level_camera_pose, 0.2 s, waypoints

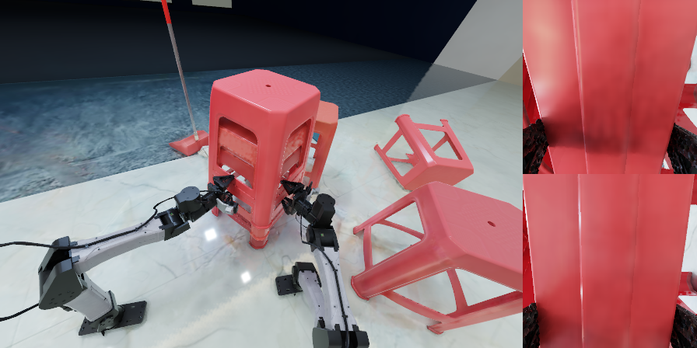R 131 534 434, -62 9 78, 7 100 -6, 90. L -79 530 443, 63 5 78, -5 100 -3, 90. Camera 879, 6 72 70, 100 -8 0
R533633358438509578507600494090 L480632361563505578495600497090

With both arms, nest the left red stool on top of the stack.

R533627355439495579510599513049 L477625360562494578503600505049
